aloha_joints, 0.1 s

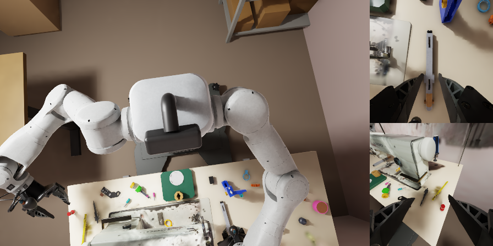R joints -132 -52 152 -91 18 14 80, 252 -508 150, 69 40 -60, 49 -87 -2, 82. L joints 24 -62 -10 -60 14 -51 -86, 456 174 31, -20 0 -98, -13 99 3, 39. Camera 113 18 1047, -16 2 -99, 14 99 0
[0.419, -1.075, -0.174, -1.052, 0.246, -0.893, -1.506, 0.47, -2.302, -0.911, 2.652, -1.592, 0.308, 0.246, 1.403, 1.00]

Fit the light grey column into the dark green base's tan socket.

[0.401, -1.117, -0.099, -0.964, 0.200, -0.931, -1.470, 0.47, -2.302, -0.911, 2.652, -1.592, 0.308, 0.246, 1.403, 1.00]
